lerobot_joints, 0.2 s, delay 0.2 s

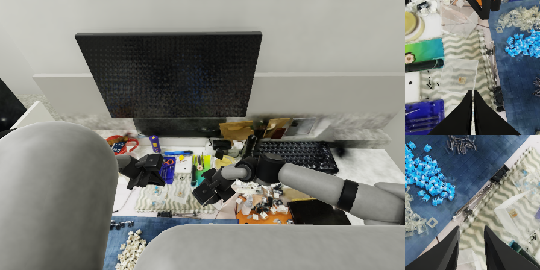R joints -17 36 -58 -107 -31 -2 -61, 337 64 112, -22 53 -82, 73 64 22, 25. L joints -11 72 -37 -104 9 -17 -55, 380 198 140, -6 -69 -72, -99 13 -5, 2. Torso joints 709. Base. Camera 63 62 715, 68 1 -74, 1 -100 0
{"right_j1.pos": -17.2, "right_j2.pos": 36.1, "right_j3.pos": -57.5, "right_j4.pos": -106.9, "right_j5.pos": -31.1, "right_j6.pos": -2.0, "right_j7.pos": -60.7, "right_grip.pos": 28, "left_j1.pos": -10.6, "left_j2.pos": 72.4, "left_j3.pos": -37.0, "left_j4.pos": -103.8, "left_j5.pos": 8.9, "left_j6.pos": -17.4, "left_j7.pos": -55.3, "left_grip.pos": 2, "t1.pos": 708.6, "forward.pos": 0.0, "left.pos": 0.0, "turn_left.pos": 0.0}

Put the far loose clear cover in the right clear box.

{"right_j1.pos": -21.5, "right_j2.pos": 34.5, "right_j3.pos": -62.5, "right_j4.pos": -105.9, "right_j5.pos": -40.5, "right_j6.pos": -6.6, "right_j7.pos": -64.3, "right_grip.pos": 30, "left_j1.pos": -13.3, "left_j2.pos": 72.4, "left_j3.pos": -38.7, "left_j4.pos": -107.4, "left_j5.pos": 0.1, "left_j6.pos": -9.5, "left_j7.pos": -54.4, "left_grip.pos": 0, "t1.pos": 708.6, "forward.pos": 0.0, "left.pos": 0.0, "turn_left.pos": 0.0}
